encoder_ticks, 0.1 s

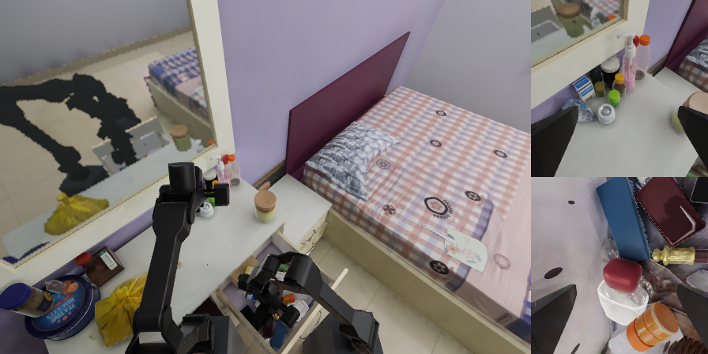R joints 62 139 63 -39 -3 -75, 103 -18 -150, -24 -35 -91, 63 65 -42, 86. L joints 0 71 75 -44 -1 0, 358 233 289, 77 1 -64, 2 -100 0, 86. Camera -97 46 885, 64 -1 -77, -2 -100 0
2755,3624,2765,1601,2018,1195,86,2047,2853,2901,1550,2039,2045,86

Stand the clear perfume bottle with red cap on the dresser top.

2745,3661,2794,1577,2014,1170,77,2047,2853,2901,1550,2039,2045,86
